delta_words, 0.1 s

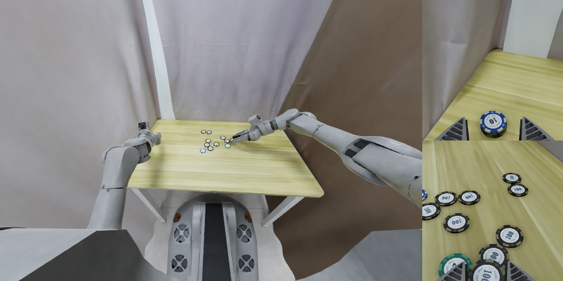R 158 531 596, -74 63 24, 31 -1 95, 36. L -345 490 578, -26 50 83, 95 0 30, 51. Base. Camera 571, 1 68 74, 100 -1 0

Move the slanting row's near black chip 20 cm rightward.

R right 3 up 7 away 6 cw 6 tipleft 1 close 11 L right 0 tipaway 0 open 1
